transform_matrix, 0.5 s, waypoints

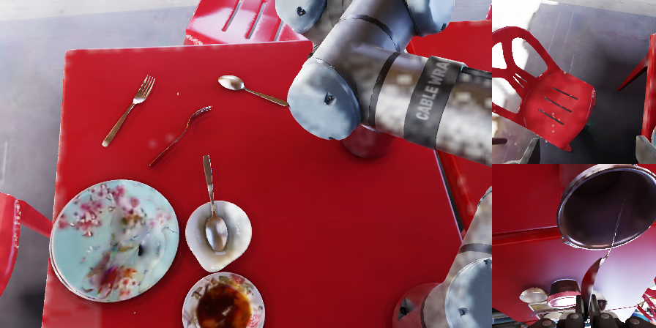R 346 -456 233, -14 -70 -70, 95 -29 11, 9. L 373 439 430, 47 -1 -88, 0 -100 1, 88. Camera 1 -5 875, 42 -19 -89, -35 -93 4
right matrix: 0.280 0.950 -0.138 0.346 0.654 -0.294 -0.697 -0.456 -0.703 0.105 -0.704 0.233; gripper: 0.009
left matrix: 0.883 -0.001 0.470 0.373 0.002 -1.000 -0.006 0.439 0.470 0.006 -0.883 0.430; gripper: 0.088

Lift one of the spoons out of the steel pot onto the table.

right matrix: 0.281 0.950 -0.135 0.332 0.656 -0.293 -0.696 -0.452 -0.701 0.107 -0.705 0.353; gripper: 0.000
